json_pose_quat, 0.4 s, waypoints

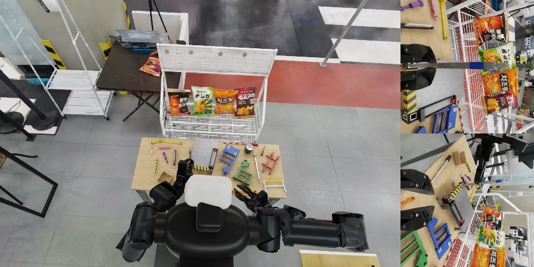R 266 -186 190, 69 59 -42, 65 -76 -1, 23. L 440 81 157, 85 -19 -49, -22 -98 0, 10. Camera -125 42 1408, 52 -1 -85, 2 -100 3
{"right": {"position": [0.266, -0.186, 0.190], "rotation": [0.188, -0.791, -0.288, -0.505], "gripper": 0.023}, "left": {"position": [0.440, 0.081, 0.157], "rotation": [0.057, 0.857, -0.095, 0.503], "gripper": 0.010}}

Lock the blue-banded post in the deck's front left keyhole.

{"left": {"position": [0.441, 0.082, 0.147], "rotation": [0.058, 0.857, -0.089, 0.504], "gripper": 0.000}}
